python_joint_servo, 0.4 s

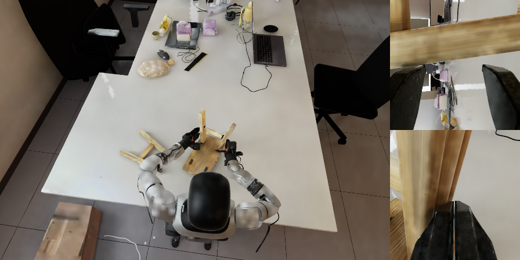R joints -24 -42 42 -19 58 16 -45, 373 -97 119, 96 13 -25, 14 -99 0, 0. L joints -55 40 -84 29 8 -4 24, 429 50 91, 80 -58 -14, -16 1 -99, 39. Camera -146 40 1057, 52 3 -86, 9 -100 3
right.servo_j([-0.417, -0.728, 0.739, -0.335, 1.014, 0.273, -0.785])
right.gripper.move(0.000)
left.servo_j([-0.951, 0.706, -1.472, 0.505, 0.137, -0.074, 0.426])
left.gripper.move(0.039)

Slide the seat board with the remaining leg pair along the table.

right.servo_j([-0.415, -0.783, 0.725, -0.330, 1.041, 0.234, -0.590])
left.servo_j([-0.962, 0.672, -1.486, 0.407, 0.150, -0.037, 0.420])
left.gripper.move(0.040)
